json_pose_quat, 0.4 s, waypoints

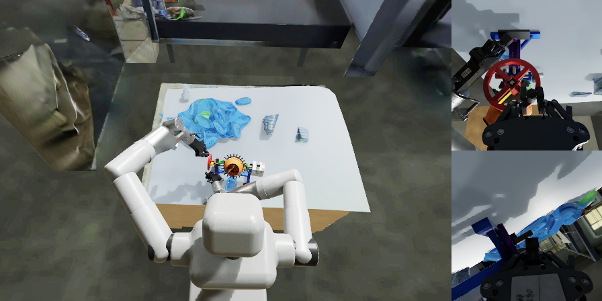R 446 107 50, 78 27 -57, 3 88 47, 0. L 493 134 178, -5 -50 -86, 99 -11 0, 13. Camera -122 19 1243, 51 1 -86, 3 -100 1
{"right": {"position": [0.446, 0.107, 0.050], "rotation": [0.415, 0.119, 0.877, 0.210], "gripper": 0.000}, "left": {"position": [0.493, 0.134, 0.178], "rotation": [0.176, 0.719, 0.644, -0.194], "gripper": 0.013}}

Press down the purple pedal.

{"right": {"rotation": [0.416, 0.118, 0.877, 0.210]}, "left": {"gripper": 0.002}}
